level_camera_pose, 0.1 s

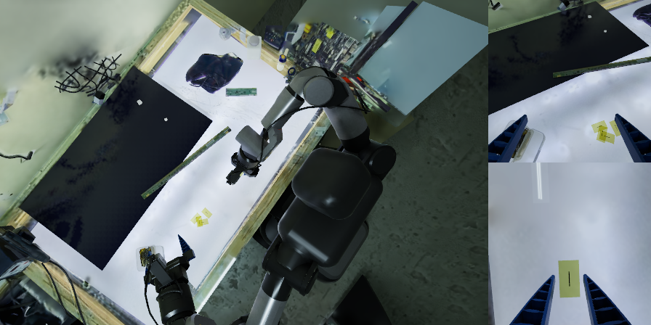R -9 1099 111, -17 96 -24, -80 0 60, 33. L -254 864 -161, -40 60 69, 87 1 49, 101. Camera 1114, 0 99 13, 100 0 0
R498775278483596476420500560033 L437716210460560569587501549101

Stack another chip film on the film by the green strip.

R498774278482596476420500560037
